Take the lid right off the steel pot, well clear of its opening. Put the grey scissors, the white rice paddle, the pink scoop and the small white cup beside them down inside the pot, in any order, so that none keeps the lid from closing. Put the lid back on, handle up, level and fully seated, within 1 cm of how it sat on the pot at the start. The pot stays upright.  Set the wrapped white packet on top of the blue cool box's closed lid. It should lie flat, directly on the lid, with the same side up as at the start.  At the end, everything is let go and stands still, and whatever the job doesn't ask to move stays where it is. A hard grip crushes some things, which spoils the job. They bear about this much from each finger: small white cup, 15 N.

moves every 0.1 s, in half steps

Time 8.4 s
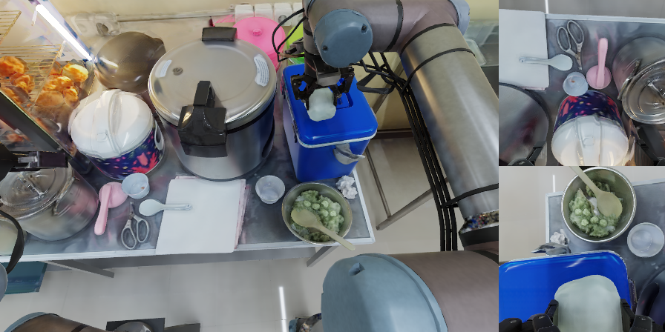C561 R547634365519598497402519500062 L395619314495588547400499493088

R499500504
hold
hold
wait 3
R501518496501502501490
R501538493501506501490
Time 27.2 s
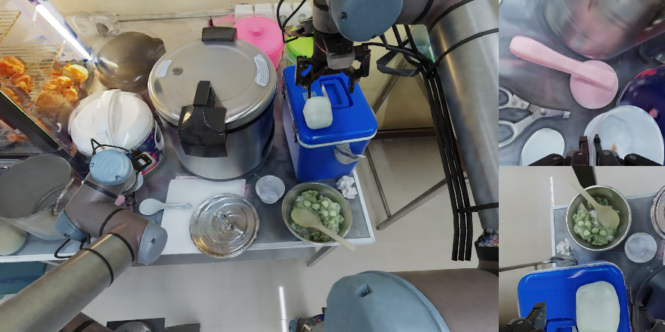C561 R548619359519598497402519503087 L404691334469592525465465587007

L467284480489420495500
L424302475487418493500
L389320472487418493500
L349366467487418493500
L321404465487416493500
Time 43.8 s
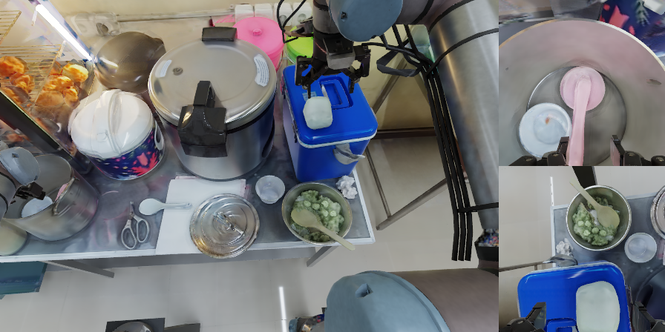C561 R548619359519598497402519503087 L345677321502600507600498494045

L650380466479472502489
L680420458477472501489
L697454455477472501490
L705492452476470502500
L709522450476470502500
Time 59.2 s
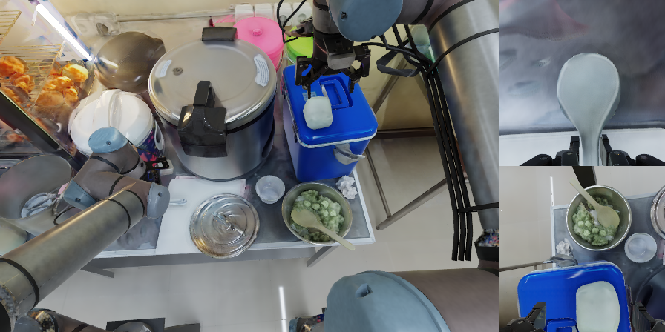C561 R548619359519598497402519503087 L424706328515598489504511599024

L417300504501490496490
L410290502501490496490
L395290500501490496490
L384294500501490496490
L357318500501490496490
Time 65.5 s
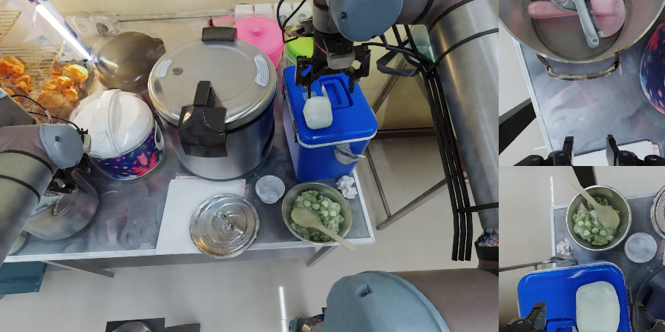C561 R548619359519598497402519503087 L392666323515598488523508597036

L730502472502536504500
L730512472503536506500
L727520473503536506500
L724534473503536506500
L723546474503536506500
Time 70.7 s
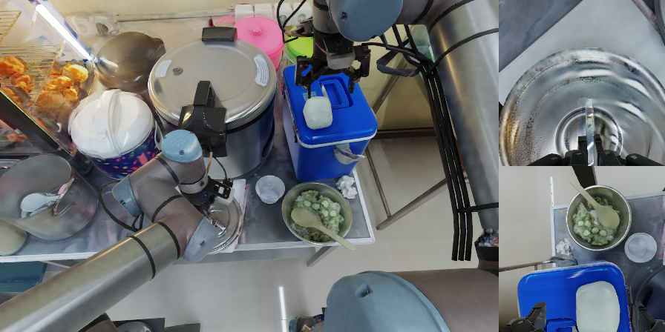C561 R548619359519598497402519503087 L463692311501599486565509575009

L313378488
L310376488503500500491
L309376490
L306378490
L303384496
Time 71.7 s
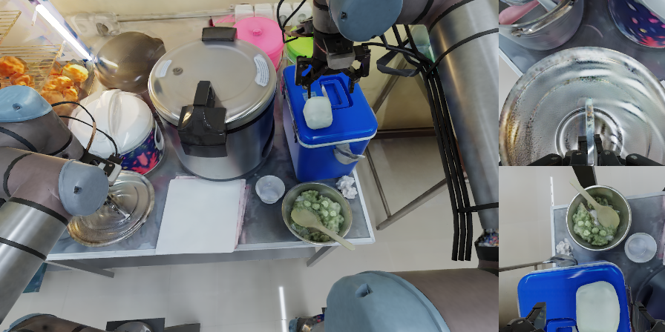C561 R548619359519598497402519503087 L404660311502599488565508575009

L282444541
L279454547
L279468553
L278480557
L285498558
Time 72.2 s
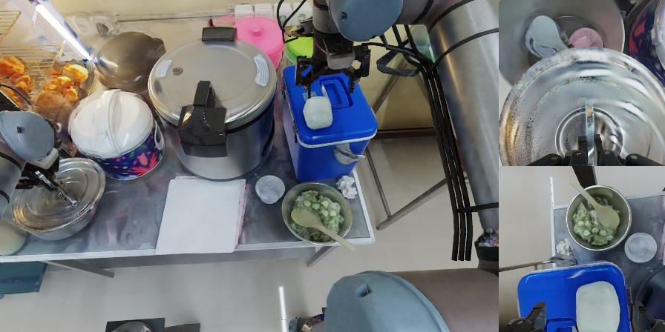C561 R548619359519598497402519503087 L372654319501599489565508575009

L289512560
L316526555
L337536550503500500491
L377536540
L407534531
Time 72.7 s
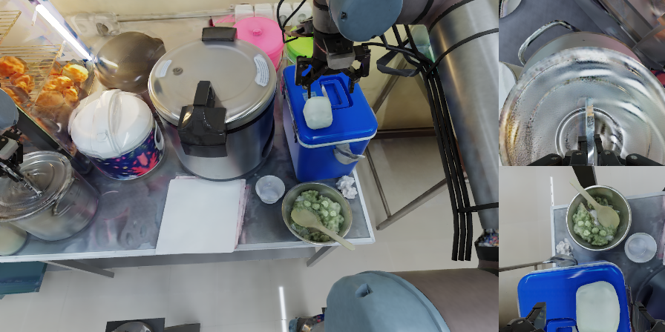C561 R548619359519598497402519503087 L345658326502599490565507575009

L440522520
L464514512
L480506509
L489500506
L493498504
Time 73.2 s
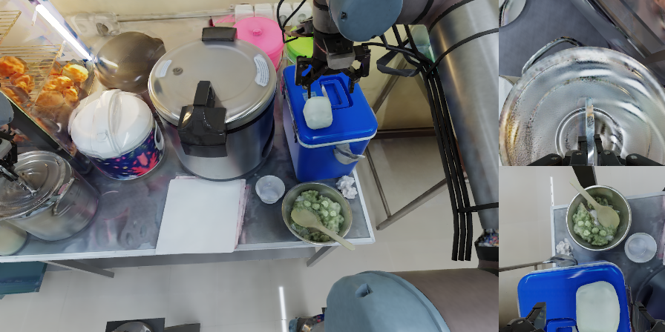C561 R548619359519598497402519503087 L340660328502599490565506575009

L496496504
L497496503
hold
hold
hold
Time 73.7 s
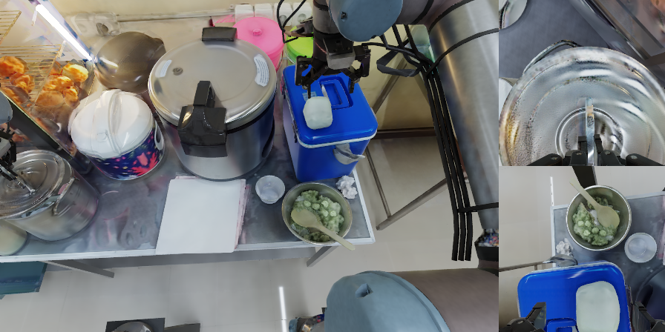C561 R548619359519598497402519503087 L339660329501600490565506575009

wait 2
L502518504
L503536508
L502546510
L502554510
L502544507499500501527
L502532504499500501527
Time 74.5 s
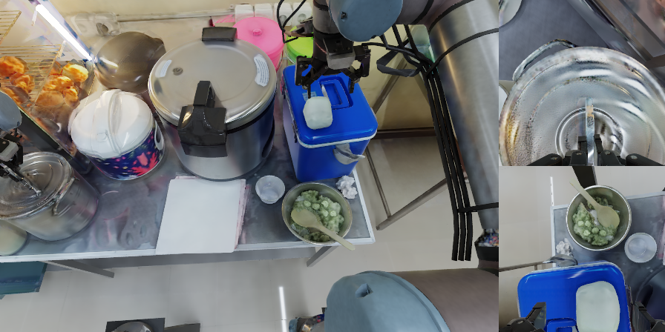C561 R548619359519598497402519503087 L339665330501600490565507575009

L501520501499500501527
L501512501500500500527
L501508499500500500519
L501506499500500500505
hold
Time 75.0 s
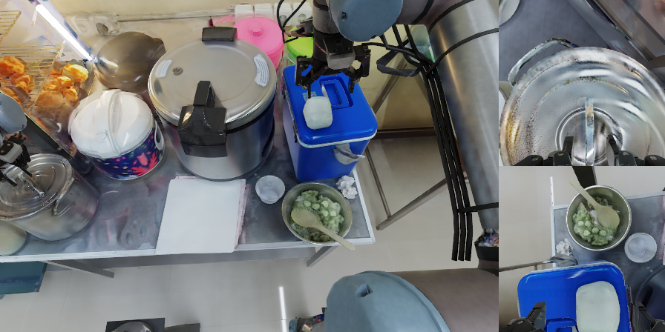C561 R548619359519598497402519503087 L339668330501600490565507575036

hold
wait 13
L499486501
L500470503
L500438494500500500540
L501408487500500500540
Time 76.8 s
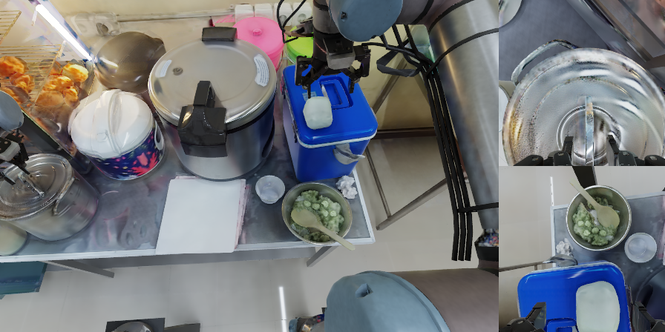C561 R548619359519598497402519503087 L340664330501600490565507575036

L502384466500500500540
L501368449500500500540
L501374441500500500540
L501384438500500500526
L501408446500500500513
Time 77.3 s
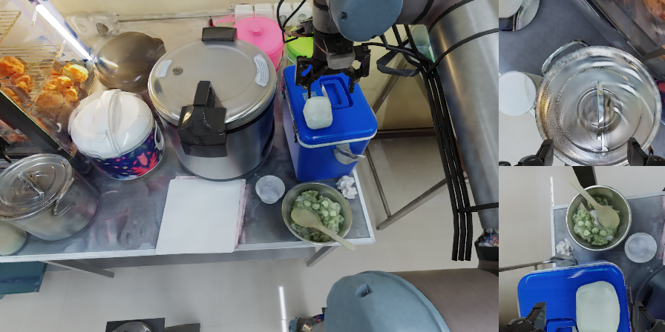C561 R548619359519598497402519503087 L340646324501600490565507575080

L500428456500500500512
L501452470
L501472482
L500484489
L500494494
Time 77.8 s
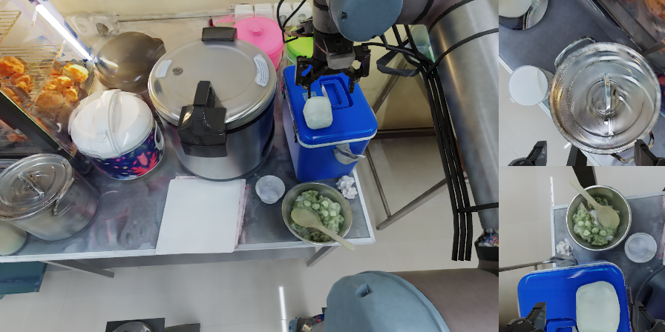C561 R548619359519598497402519503087 L340639319501600490565507575087

L500496497
hold
hold
hold
hold
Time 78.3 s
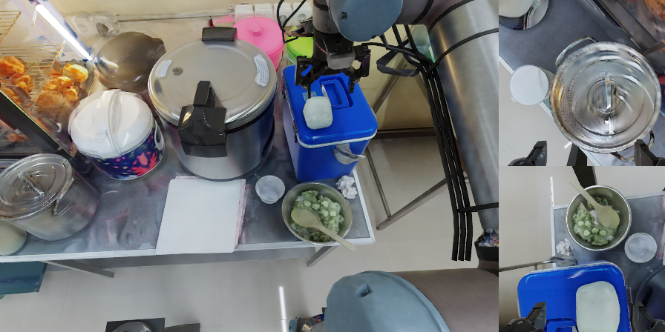C561 R548619359519598497402519503087 L340639319501600490565507575087

hold
hold
hold
hold
hold
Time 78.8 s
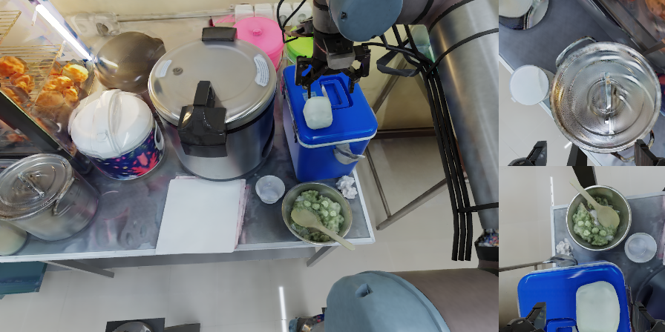C561 R548619359519598497402519503087 L340639319501600490565507575087

hold
hold
hold
hold
hold
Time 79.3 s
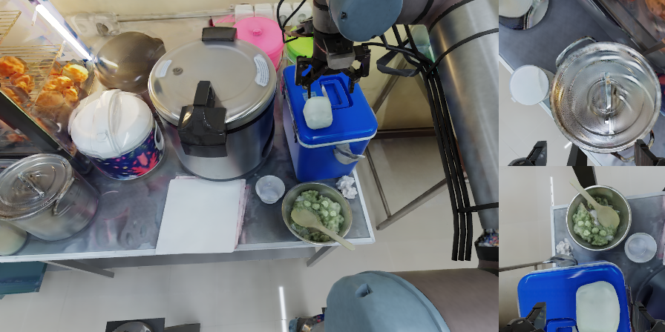C561 R548619359519598497402519503087 L340639319501600490565507575087

done
